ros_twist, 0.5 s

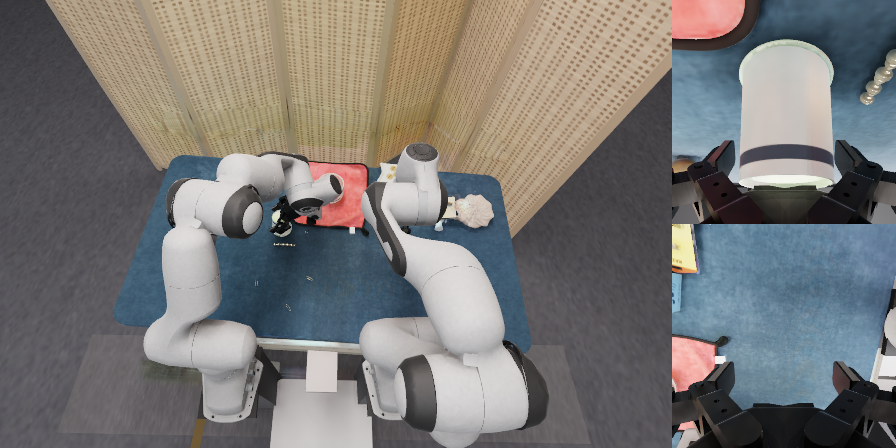R 331 -249 307, -1 0 -100, -100 -3 1, 85. L 510 157 56, 2 70 -71, -100 3 0, 85. Camera -196 -44 1231, 51 -2 -86, -1 -100 2

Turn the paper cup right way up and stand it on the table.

right_twist: {linear: {x: 0.000, y: 0.000, z: 0.000}, angular: {x: 0.00, y: 0.00, z: 0.00}}
right_gripper: {position: 0.085}
left_twist: {linear: {x: -0.001, y: -0.001, z: 0.001}, angular: {x: 0.00, y: 0.00, z: 0.00}}
left_gripper: {position: 0.082}
